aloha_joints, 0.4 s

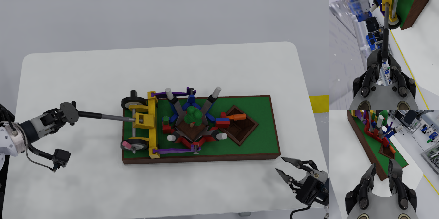R joints -2 -16 -67 -102 -47 21 -50, 335 -266 125, 66 73 -19, 72 -53 46, 29. L joints 26 -20 4 -76 117 26 40, 500 298 194, 51 -80 -31, 0 36 -93, 15. Camera 139 72 1019, 39 -2 -92, -6 -100 0
[0.462, -0.341, 0.062, -1.330, 2.033, 0.459, 0.697, 0.14, -0.034, -0.280, -1.167, -1.780, -0.812, 0.375, -0.876, 0.27]

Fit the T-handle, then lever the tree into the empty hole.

[0.424, -0.308, 0.062, -1.393, 2.095, 0.381, 0.669, 0.00, -0.034, -0.280, -1.167, -1.780, -0.812, 0.375, -0.876, 0.28]
